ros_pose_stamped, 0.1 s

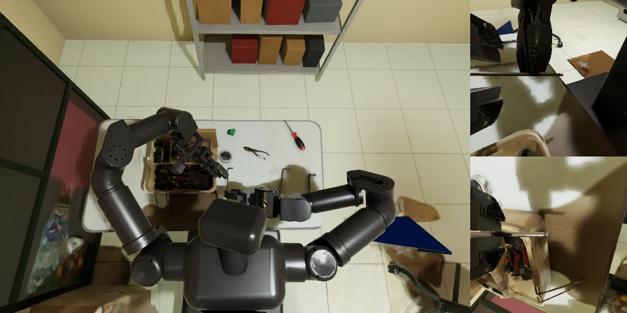R 247 24 182, 27 64 -72, -22 77 60, 7. L 313 58 219, -47 -58 -67, 25 64 -73, 31. Camera 70 6 1223, 32 -1 -95, 1 -100 1
right_pose: {position: {x: 0.2471, y: 0.0238, z: 0.1818}, orientation: {x: -0.061, y: 0.926, z: 0.333, w: 0.166}}
right_gripper: {position: 0.0069}
left_pose: {position: {x: 0.3132, y: 0.0580, z: 0.2188}, orientation: {x: -0.215, y: -0.888, z: 0.368, w: 0.173}}
left_gripper: {position: 0.0314}

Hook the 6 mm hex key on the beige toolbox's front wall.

right_pose: {position: {x: 0.2473, y: 0.0238, z: 0.1818}, orientation: {x: -0.061, y: 0.926, z: 0.333, w: 0.166}}
right_gripper: {position: 0.0000}
left_pose: {position: {x: 0.3047, y: 0.0474, z: 0.2083}, orientation: {x: -0.215, y: -0.888, z: 0.367, w: 0.174}}
left_gripper: {position: 0.0315}
